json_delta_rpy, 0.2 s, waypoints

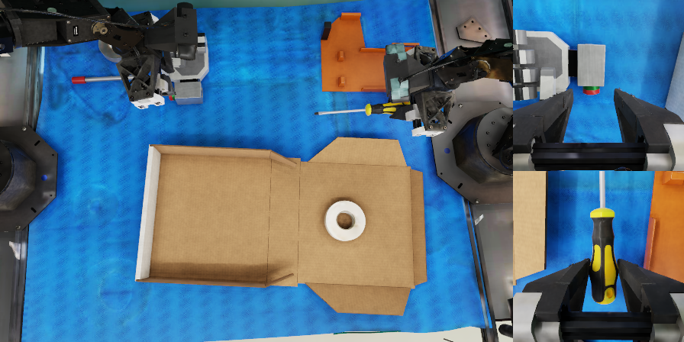R 90 -290 49, 4 32 -95, 100 0 4, 25. L 151 134 92, -1 -29 -96, -100 -3 2, 36. Camera -170 -7 771, 20 -1 -98, -6 -100 0

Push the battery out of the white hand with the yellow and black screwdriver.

{"right": {"position": {"x": -3.8, "y": -6.6, "z": -8.9}, "rotation": {"roll": -1.9, "pitch": 1.3, "yaw": -0.3}, "grip": 0.00}, "left": {"position": {"x": 3.7, "y": 12.4, "z": -2.2}, "rotation": {"roll": -12.7, "pitch": -0.4, "yaw": 0.4}, "grip": 0.57}}
